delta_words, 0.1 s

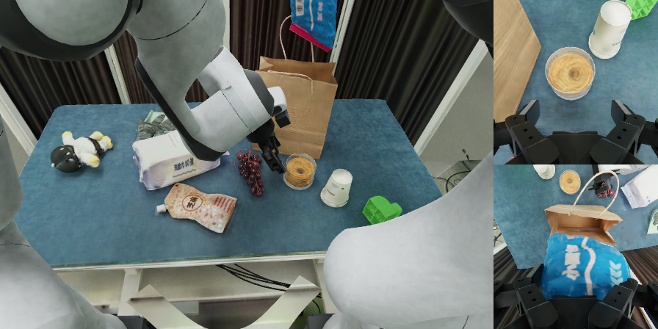R 154 224 706, 2 99 14, -99 0 14, 77. L 98 590 554, 50 87 4, 10 -1 -100, 85. Camera 692, 2 75 67, 100 -2 0

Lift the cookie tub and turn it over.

R down 1 away 1 tipaway 0 close 1 L right 9 down 6 away 3 tipaway 0
